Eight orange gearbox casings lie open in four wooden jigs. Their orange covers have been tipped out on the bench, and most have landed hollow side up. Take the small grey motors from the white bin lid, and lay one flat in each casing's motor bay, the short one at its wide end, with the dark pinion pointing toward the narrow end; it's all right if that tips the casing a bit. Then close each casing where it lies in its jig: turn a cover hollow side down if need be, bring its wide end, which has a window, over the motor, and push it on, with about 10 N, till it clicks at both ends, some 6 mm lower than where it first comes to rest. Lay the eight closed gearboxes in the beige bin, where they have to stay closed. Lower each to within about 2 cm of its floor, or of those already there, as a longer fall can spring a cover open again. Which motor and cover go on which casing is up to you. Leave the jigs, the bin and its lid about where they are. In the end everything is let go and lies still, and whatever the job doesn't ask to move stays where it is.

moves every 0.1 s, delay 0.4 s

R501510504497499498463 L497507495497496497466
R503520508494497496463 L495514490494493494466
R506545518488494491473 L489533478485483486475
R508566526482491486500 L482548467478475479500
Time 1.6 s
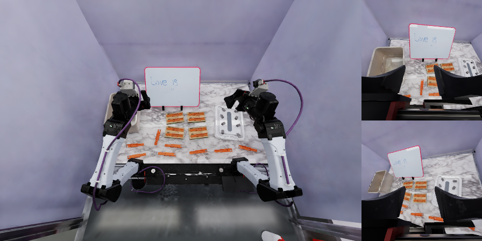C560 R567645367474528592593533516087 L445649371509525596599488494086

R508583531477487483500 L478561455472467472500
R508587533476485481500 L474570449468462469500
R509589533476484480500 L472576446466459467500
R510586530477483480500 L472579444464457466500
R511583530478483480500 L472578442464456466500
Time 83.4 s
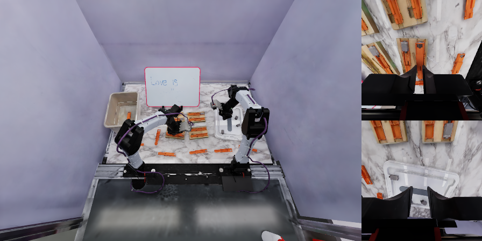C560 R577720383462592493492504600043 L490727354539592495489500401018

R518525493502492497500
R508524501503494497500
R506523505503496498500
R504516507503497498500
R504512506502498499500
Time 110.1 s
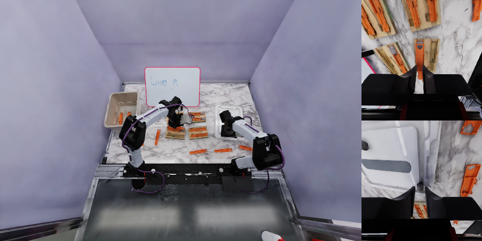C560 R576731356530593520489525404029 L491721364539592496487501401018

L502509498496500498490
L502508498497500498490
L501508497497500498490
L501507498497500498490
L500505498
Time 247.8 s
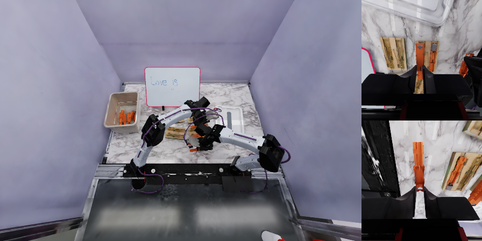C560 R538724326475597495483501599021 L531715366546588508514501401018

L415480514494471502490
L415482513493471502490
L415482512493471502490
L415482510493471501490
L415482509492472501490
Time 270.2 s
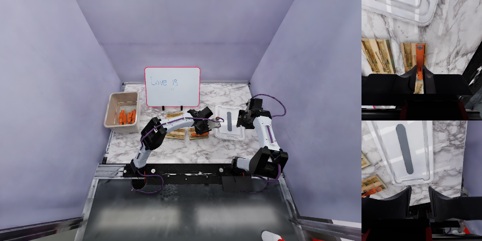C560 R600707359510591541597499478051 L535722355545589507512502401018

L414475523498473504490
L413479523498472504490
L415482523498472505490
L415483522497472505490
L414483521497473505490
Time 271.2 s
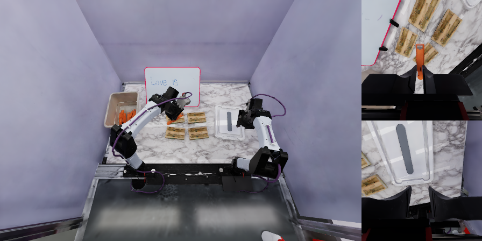C560 R600707359510591541597499478051 L490695368540587529558500418018

L418478519497475504490
L417487519496475504490
L417496519494476503490
L416507521493476503490
L416512521493476502490
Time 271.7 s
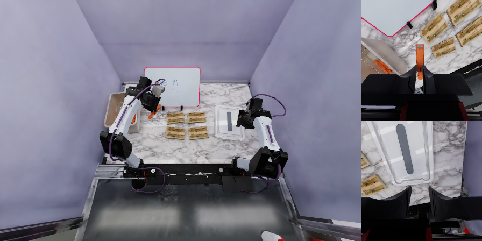C560 R600707359510591541597499478051 L454684377525588541586500448018

L417514522494476502490
L418514522495476501490
L429525519496479501490
L440538515496482501490
L461560509496488502490
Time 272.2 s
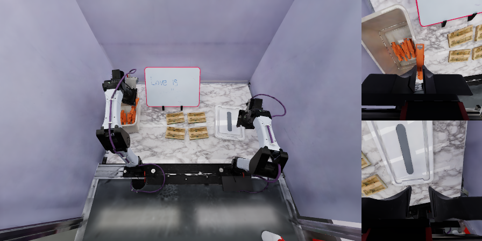C560 R600707359510591541597499478051 L425681384510588546598500479018

L475577508497493502490
L484586507498496502490
L485577510502498504490
L482555515506498506490
L481541517507498506490
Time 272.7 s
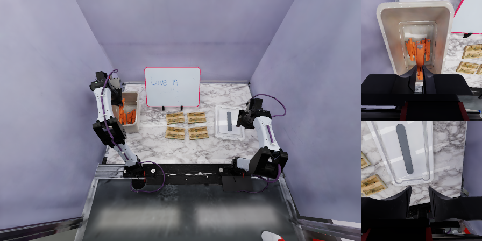C560 R600707359510591541597499478051 L400692388499590543600498505018

L482526516506498506490
L484520512504498505490
L487516508501499504490
L489514504499499503490
L490513501498499502490
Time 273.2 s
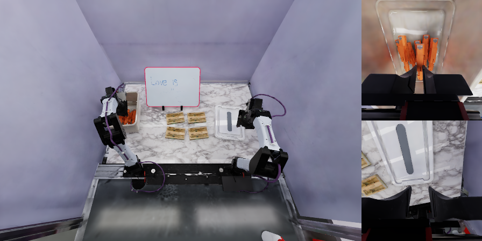C560 R600707359510591541597499478051 L399718387500591541600497506018

L490513499497499502490
L491514498497499502490
L492514498496499502490
L493513498496499502490
L495509498497499501490
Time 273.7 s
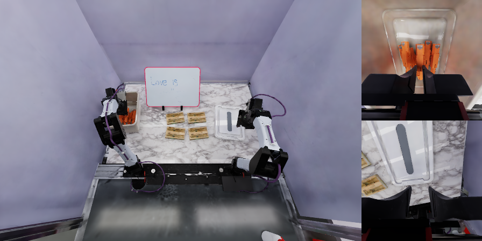C560 R600707359510591541597499478051 L397719390498589545600499506018

L496503499
L498498500
L499497501
L501497501
L501497501
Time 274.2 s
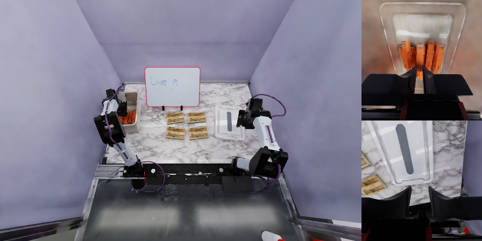C560 R600707359510591541597499478051 L396723389497591542600500508018

L501497501
L501497501
L501497501
L501497501
L501498501
L501498501
L501497501
L501498501
L501498501
L501498501
L501498501
L500498501
L500498501501500500514
L500498501501500500513
L500498501501500500512
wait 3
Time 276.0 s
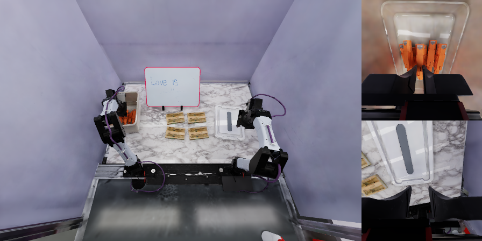C560 R600707359510591541597499478051 L395724389496591542600501508024

hold
L501494500
L501488500
L502468501
L503449501
L504429499
L506419494
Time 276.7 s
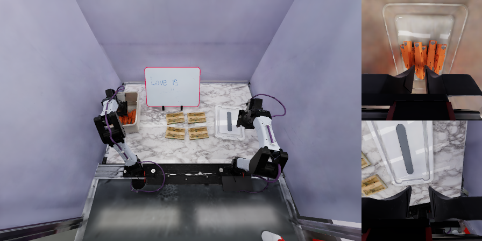C560 R600707359510591541597499478051 L395723389496590543600501508030

L510425481495500498500
L513436469492500497500
L514462460489500496530
L513479459489500495530
L510494468490500496522
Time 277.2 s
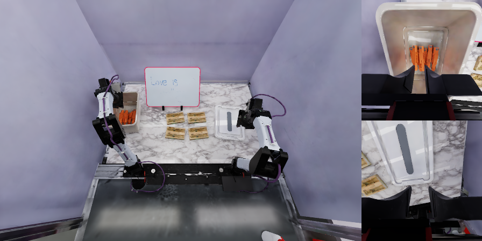C560 R600707359510591541597499478051 L393698394493587550600504508030

L507500479493501497500
L503502489495500498500
L502503493497500498500
L501502495497500498500
L501502495
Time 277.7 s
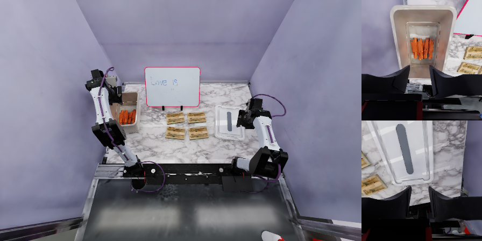C560 R600707359510591541597499478051 L397682386494589546600502508059

L501502496
L500502498
L499502499
L499501501
L499502501
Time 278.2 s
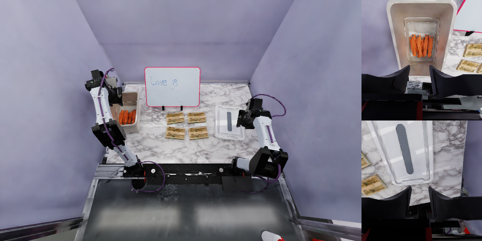C560 R600707359510591541597499478051 L398682384495590543600501508059

L499502502
L499503502
L499503502
L499503501
L499503501
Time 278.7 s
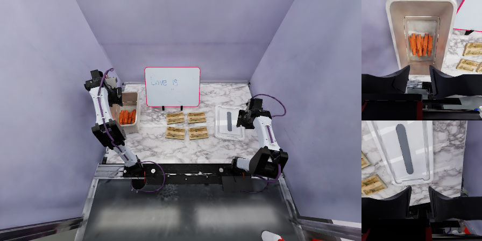C560 R600707359510591541597499478051 L398682383496590543600501508059

L499503501
L500502501
hold
hold
hold
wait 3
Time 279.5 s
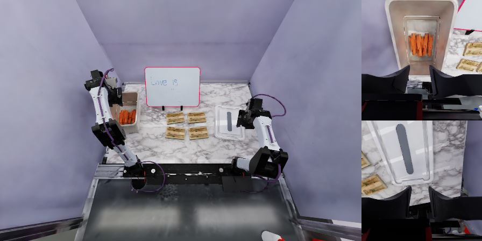C560 R600707359510591541597499478051 L397683383496590542600500508059

hold
hold
hold
hold
hold
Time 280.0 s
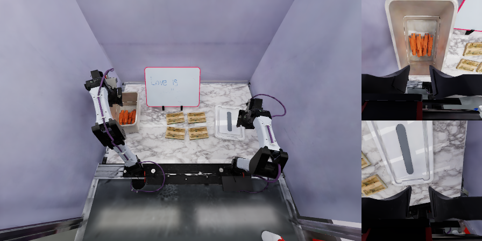C560 R600707359510591541597499478051 L397683383496590542600500508059

hold
hold
hold
hold
hold
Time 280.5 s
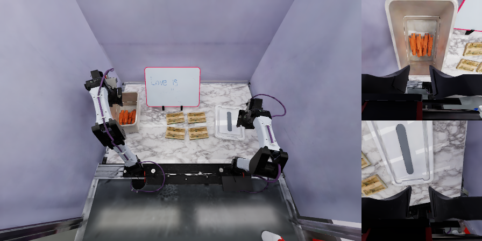C560 R600707359510591541597499478051 L397683383496590542600500508059

done
